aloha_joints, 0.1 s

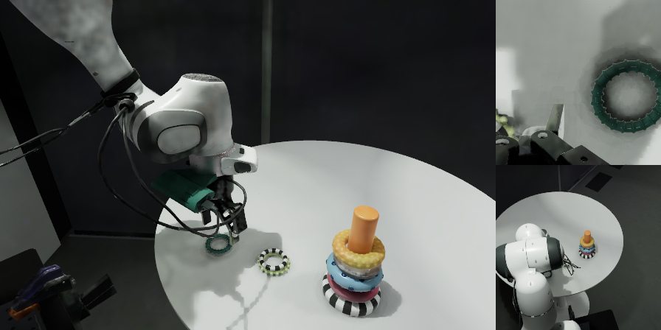R joints 2 20 -8 -137 5 156 -10, 499 -62 42, 0 0 -100, -2 100 0, 88. Camera 193 -489 500, 60 64 -48, 72 -69 -3
[0.034, 0.343, -0.142, -2.384, 0.080, 2.726, -0.177, 1.00]

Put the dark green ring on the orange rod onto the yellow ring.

[0.031, 0.365, -0.136, -2.380, 0.089, 2.746, -0.180, 1.00]
